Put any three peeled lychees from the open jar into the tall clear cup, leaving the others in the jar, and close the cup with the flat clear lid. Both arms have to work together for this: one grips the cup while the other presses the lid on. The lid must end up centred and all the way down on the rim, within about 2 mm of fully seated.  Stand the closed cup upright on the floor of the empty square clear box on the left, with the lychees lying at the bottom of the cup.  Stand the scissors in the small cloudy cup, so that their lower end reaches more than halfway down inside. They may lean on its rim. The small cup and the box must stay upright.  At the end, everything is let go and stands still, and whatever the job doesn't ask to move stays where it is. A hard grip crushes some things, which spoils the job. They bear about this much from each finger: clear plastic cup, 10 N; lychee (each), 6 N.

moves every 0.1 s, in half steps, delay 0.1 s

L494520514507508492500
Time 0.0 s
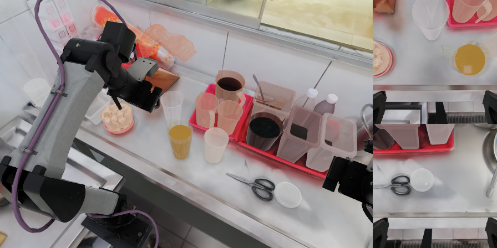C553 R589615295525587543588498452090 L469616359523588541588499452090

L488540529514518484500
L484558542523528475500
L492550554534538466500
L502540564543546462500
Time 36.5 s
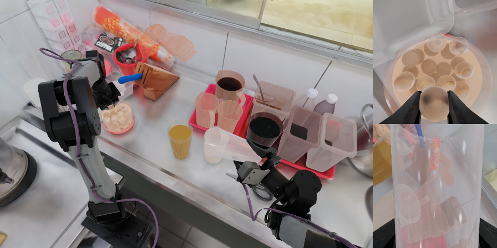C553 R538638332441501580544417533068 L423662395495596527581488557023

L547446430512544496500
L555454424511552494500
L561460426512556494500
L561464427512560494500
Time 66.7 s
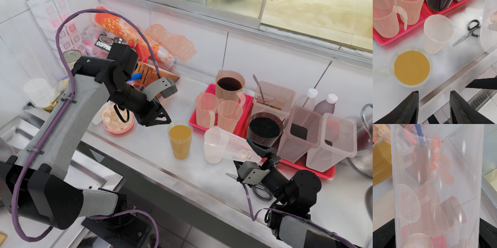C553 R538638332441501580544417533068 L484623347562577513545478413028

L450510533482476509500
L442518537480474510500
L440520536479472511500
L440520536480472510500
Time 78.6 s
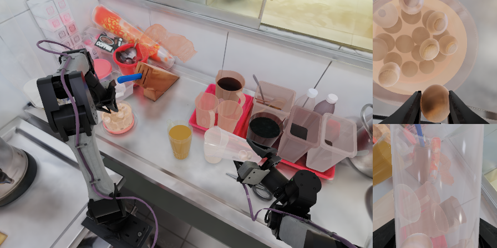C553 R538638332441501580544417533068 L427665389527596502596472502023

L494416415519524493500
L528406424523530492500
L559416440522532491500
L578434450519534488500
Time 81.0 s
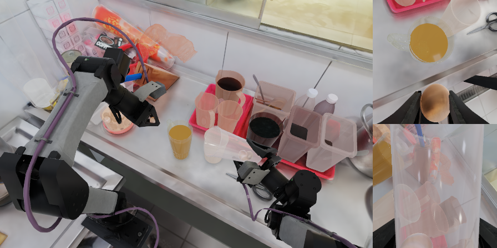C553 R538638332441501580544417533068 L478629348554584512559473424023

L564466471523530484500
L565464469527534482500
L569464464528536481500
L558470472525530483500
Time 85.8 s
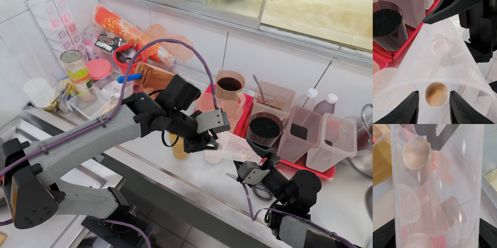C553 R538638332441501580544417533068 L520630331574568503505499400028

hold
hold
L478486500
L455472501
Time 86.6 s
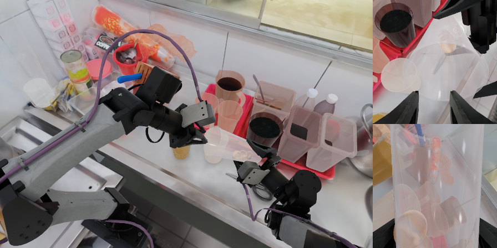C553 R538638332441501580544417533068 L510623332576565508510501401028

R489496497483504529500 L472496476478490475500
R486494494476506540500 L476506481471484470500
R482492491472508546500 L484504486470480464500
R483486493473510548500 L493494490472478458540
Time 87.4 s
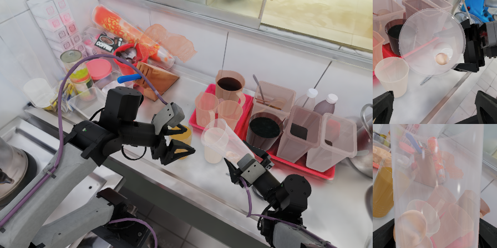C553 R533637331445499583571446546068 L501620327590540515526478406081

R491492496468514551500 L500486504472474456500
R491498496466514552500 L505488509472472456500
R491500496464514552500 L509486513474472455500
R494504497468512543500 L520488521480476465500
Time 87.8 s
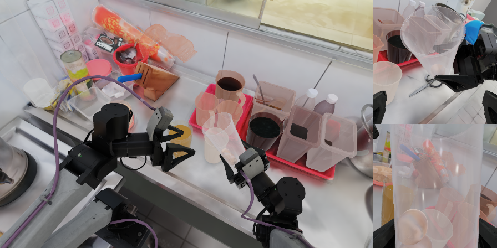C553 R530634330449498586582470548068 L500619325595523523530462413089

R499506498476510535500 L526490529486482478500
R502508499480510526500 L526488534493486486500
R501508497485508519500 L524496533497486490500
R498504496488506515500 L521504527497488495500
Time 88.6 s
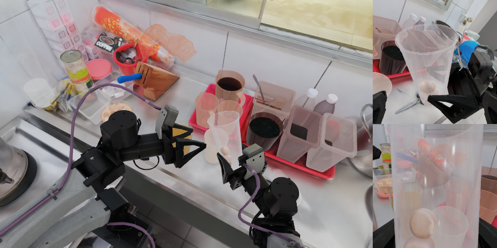C553 R528635330454501589589498546068 L507617328595514528531452418089

R500498496498502505500 L510510515499494498500
L505508513499494498500
L503510514499494498500
L502510512
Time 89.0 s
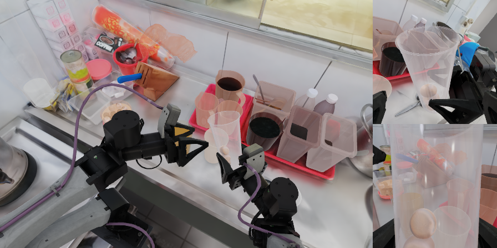C553 R528635330455501589589501545068 L508617328595513528531452418089

L504512512
R499496498 L503512510
R499494498 L501508506
R497494499
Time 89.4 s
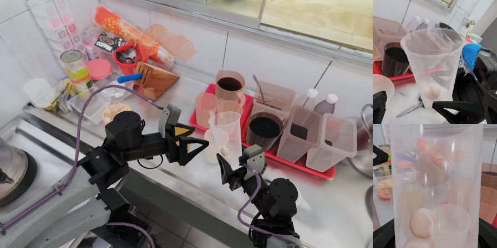C553 R528635329455502589589501545068 L508619330594513530533451419089

hold
hold
hold
hold
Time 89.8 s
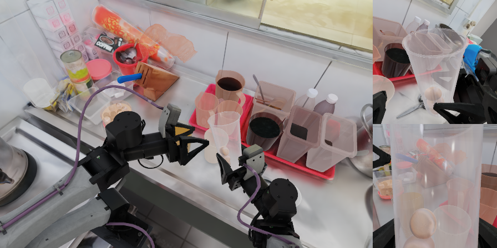C553 R528635329455501589589501545068 L508619330594512531533451419089

L522508504497500499500
L548514509
L567516517
L565510525
L553492529502494495500
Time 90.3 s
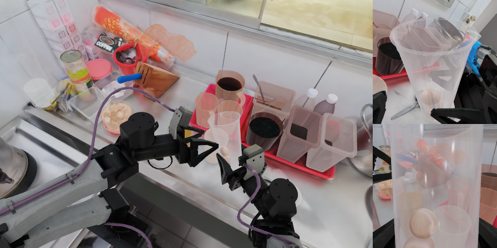C553 R528635329455501589589501545068 L516623330595516527532449420089

L542476524506494490500
L529464517508496489500
L526458516510496488500
L524458517508496489500
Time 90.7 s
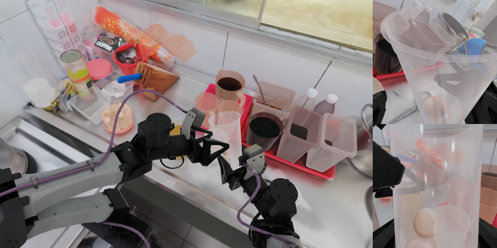C553 R528635329456501590590501544068 L522627333594518528533448421089

L524462517506496490500
R496500497 L523464515505496493500
R496500497 L521466514505496493500
R496500497 L522470516505496493500
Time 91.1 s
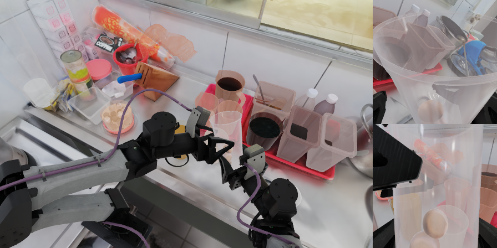C553 R529635330457501590590501543068 L525626334595517528532448421089

L521472514503498494500
L515474512504498495500
L510474511504498495500
L506474508504498495500
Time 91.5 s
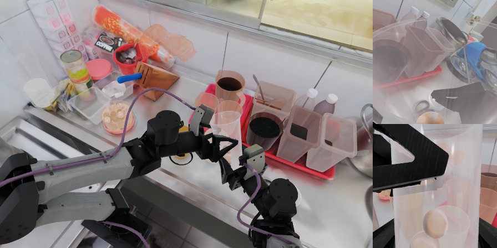C553 R528635329456501590590501544068 L528626335595516528532449421089

L506474508504498495500
L505476506
L505476506
L503478505
L504486503
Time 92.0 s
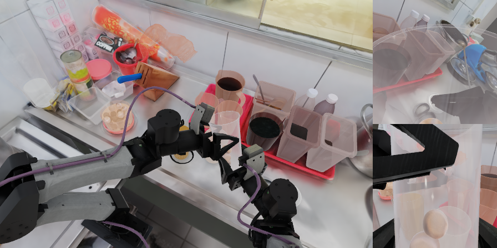C553 R528634329455500589589501545068 L528624336594514529533449420089

L502494499
hold
hold
hold
L499502498500500500488
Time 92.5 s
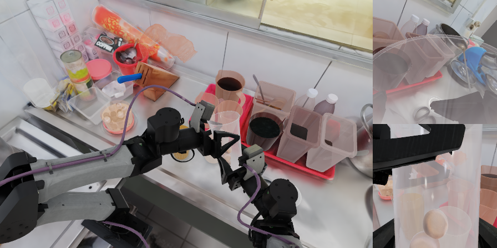C553 R528634329455500589589500545068 L528622336594513530533449420089

L500500500500500500488
L500502500498500501493
hold
hold
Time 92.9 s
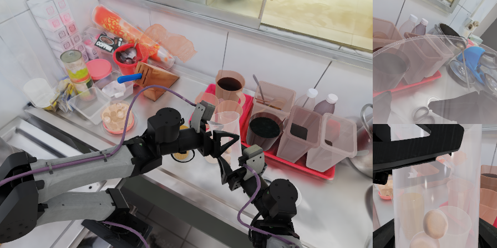C553 R528635329455501589589501545068 L529622336595513530532449420080

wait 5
R500500500498500501522
R500500500498500501522
R500500500498500501513
L500496500
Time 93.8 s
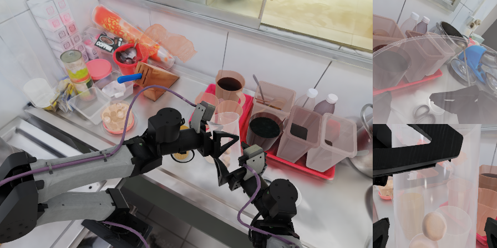C553 R528635329455501589589501545089 L528623336594515530533449421080

L500494500
L500494500
L502494499
L500494500
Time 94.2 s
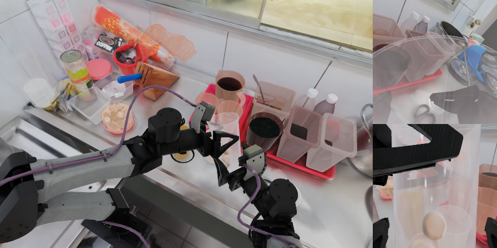C553 R528635329455501589589501545089 L528623336594515530533449421080

R512498476 L500494500
R526498450 L500494500
R536502427 L502494499
R536514418496496500500 L500494500
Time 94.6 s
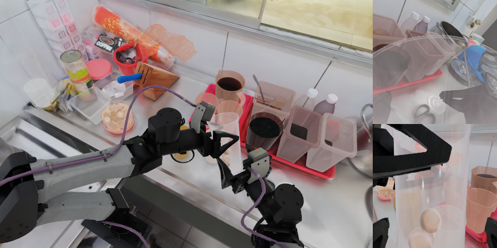C553 R533632323458498591591499542089 L528623336594515530533449421080

R532526418488494499500 L500494500
R516532440487490500500 L500494500
R523548452475490499500 L500496500525504505500
R534566462464490496500 L500496500547506512500
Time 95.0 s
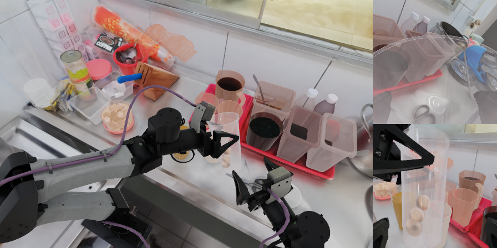C553 R539630314461496592592497539089 L528623336594514530533449420080

R549570461459494494500 L500498500561508518500
R550560465460492492500 L501500497575510522500
R547554469460488489500 L500502500583510525500
R537554472464488492500 L500502500578510525500
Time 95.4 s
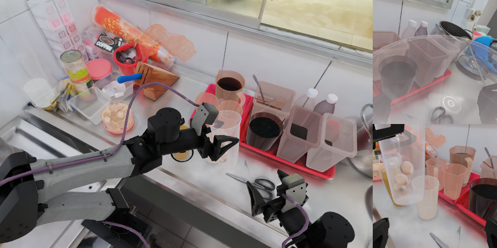C553 R551638309466514593594499535089 L529622336594513530533475409080

R539564471461488493500 L500504500581510526500
R540564468461490493500 L499506498582510527500
R539550471466490491500 L499506498576510526500
R541548470468490490500 L499506498579510526500
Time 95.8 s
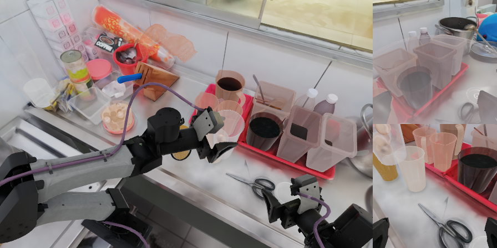C553 R562646307468535588594503533089 L529622336595513530528513405080

R544550468465492489500 L499506498584510526500
R543548471466496491500 L499506498576510526500
R548550471465496489500 L499506498579510526500
R552550471462498488500 L499508498583510529500
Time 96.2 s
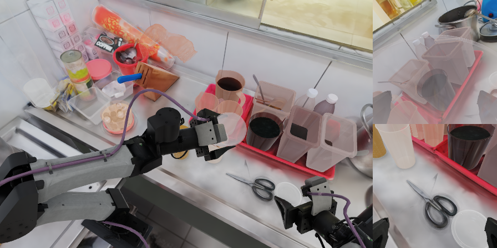C553 R573653303471553580595502533089 L529622336595512530519553418080

R553548472465498489500 L499508498577510527500
R557548470463500490500 L499508494543504523500
R559550471463500490500 L499510489508496520500
R556546473464502492500 L497510486489494517500
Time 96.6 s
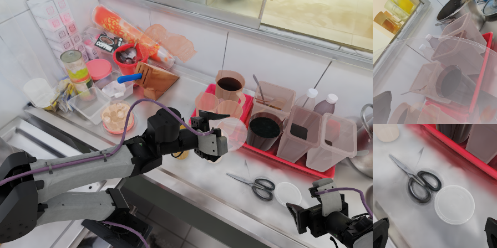C553 R583659301477566572595500531089 L529622336594513531511574434080

R551554480460502492500 L493514481471488517500
R546560485454502490500 L491526482456484520500
R528568501447502489500 L491534478447482523500
R508574516444500488500 L487538480441480526500
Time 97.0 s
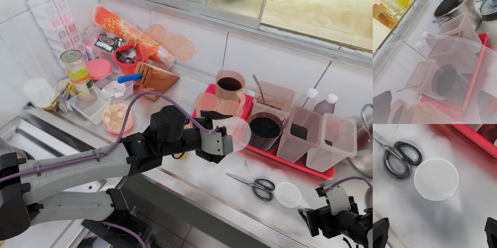C553 R592666299484580558596498529089 L530619333592520533511568428080

R498554513461502493500 L484542479440478527500
R503532501476506497500 L482546478440476527500
R510514493487508500500 L484550477438476528500
R506508495492506502500 L484556477437476531500
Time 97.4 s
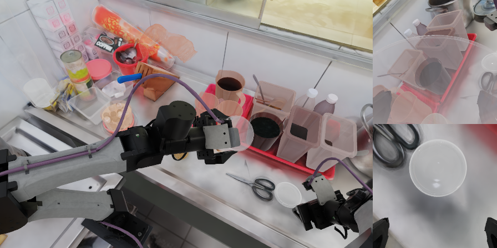C553 R591673301487590542595499531089 L530618329588534533514549414080

R501506497496504505500 L483554475437478531500
R497506499497502506500 L481552472439478530500
R497506499498500505500 L478550471439478530500
R497504499 L479548468439478530500
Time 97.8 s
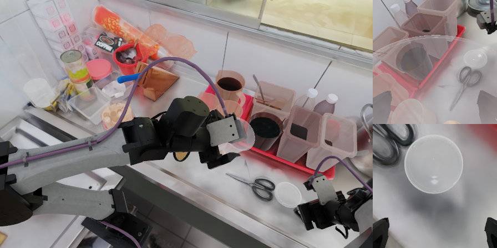C553 R593674301489591540596499529089 L530620326581550530519526405080

R495502498 L483560475448484513500
R495500498 L485574481461490498500
R495500498 L489588488476498481500
R496500500 L496584497491502466500
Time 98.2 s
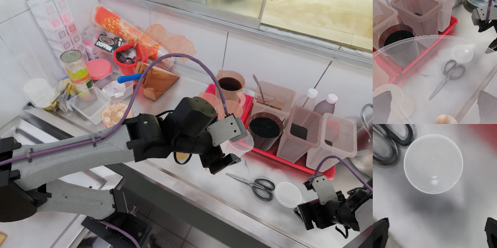C553 R593674301488591540596499529089 L529626324578558524526506404080

L507558505503504453500
L520530508507506449500
L523506506510506450500
L520488503509506461500
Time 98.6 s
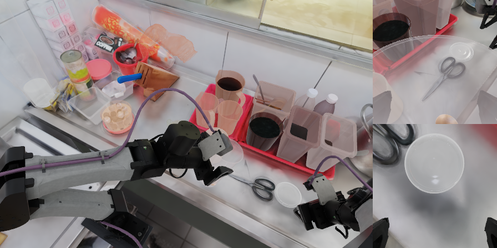C553 R592674301488591540596500529089 L528640325585546524527500404080

L514490502508506467500
L510500502507504474500
L504520500503504480500
L502528499502504483500
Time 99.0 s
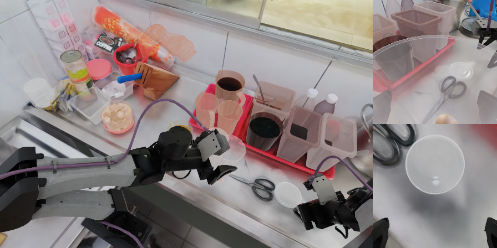C553 R592674301487591540596500529089 L530639326592530525526501403080

L503524501502504483500
L500522500504504482500
L499516498503504485500
L497510495501504488500
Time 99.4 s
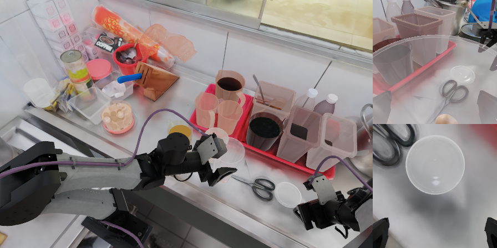C553 R592674301487591540596500529089 L531643327594521525525501403080

L497504495501504493500
L495508494
L493518495
L493526495496502505500
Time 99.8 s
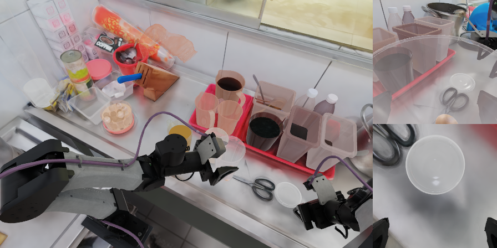C553 R592674301487591540596500529089 L532640327596516525525501403080

L493526495496502505500
L495518496
L496508497
hold
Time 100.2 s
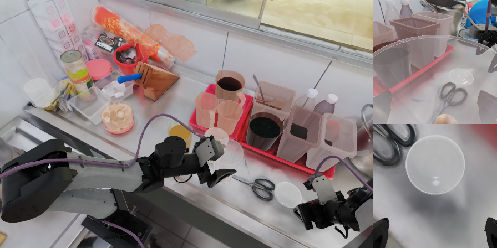C553 R592674301487591540596500529089 L531643326596518523524500403080

hold
hold
R497526504490500498500 L500512500
R494552510482500496500 L500522500
R495574516476502492500 L501532502
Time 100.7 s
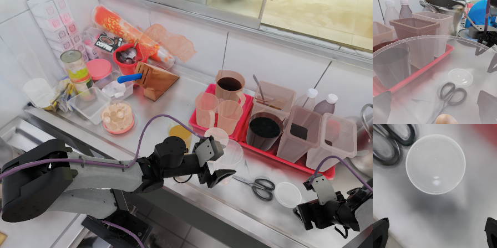C553 R592675302486591539596502529089 L530644326596518523524500403080

R495582521473502487500 L501532502
R503558510479506486500 L501514502
R508542507485506488500 L503508501
R510528506489506488500 L503508501503500494500
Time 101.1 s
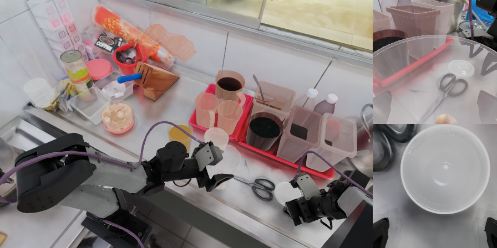C553 R589686305487595528595503531089 L530650326595520523524499403080

R506524512491506491500 L503520501
R501520520494504492500 L503526501
R503512523496504493500 L503522501
R505508527498504492500 L503516501503500494500
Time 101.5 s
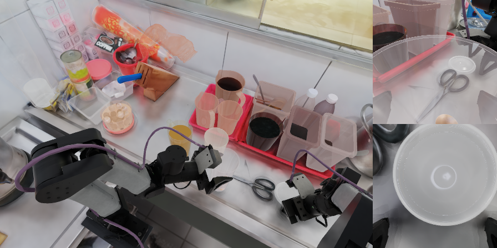C553 R588689307488596525595504530089 L530656326595521523524499403080

R506508520498504492500 L503504501503500494500
R505508518497504495500 L504500503503500494500
R502508517497502495500 L504498503503500494500
R502508517497502495500 L503506501
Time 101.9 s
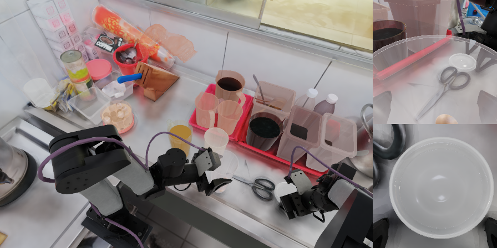C553 R588689310490596526596502529089 L530658326595520523524499403080

R500508518497502495500 L500512500
R499508516495502496500 L502510499
R499508519 L503510501
R500508513 L503504501
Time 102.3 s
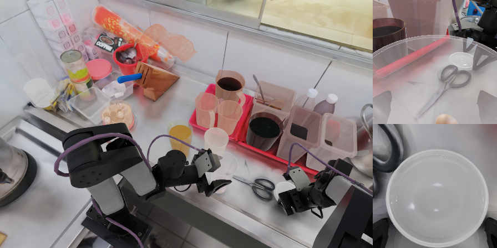C553 R588689313490596526596502530089 L530661326595519523524499403080

R501508506
R501508502
R502508499
R502508499 L499506498
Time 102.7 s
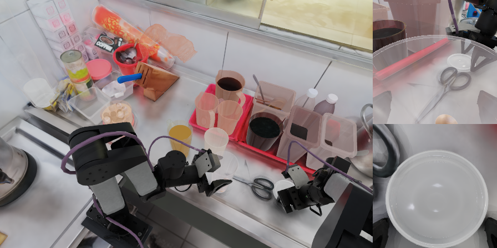C553 R588689314491596526596502529089 L531661326596518523524500403080

R502508499 L499506498
R502508499 L499504498
R502508499
R501506497
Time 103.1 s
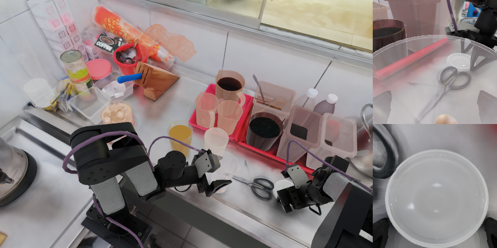C553 R588690314492596525596501529089 L531661326596518523524500403080

R501506497
R501506497
R501508497499500498493
R501506497499500498493
R500506496498500501494
R499508494498500501495
